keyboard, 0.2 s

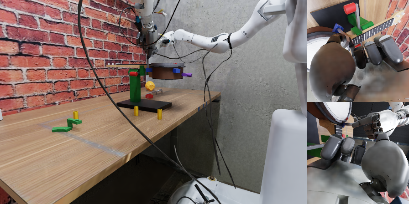R -25 -110 982, 16 10 -98, 75 -66 5, 30, tips -66 -143 229, -61 -181 228, -30 -140 134, -6 -137 139, 10 -146 127. L -26 -28 884, -26 96 2, -8 -4 100, 11, tips -54 160 214, -54 180 216, -28 153 120, -7 157 116, 12 161 110. Camera 242, 0 22 98, 100 0 0

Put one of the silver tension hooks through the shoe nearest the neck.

R> z2 L> f6 x11
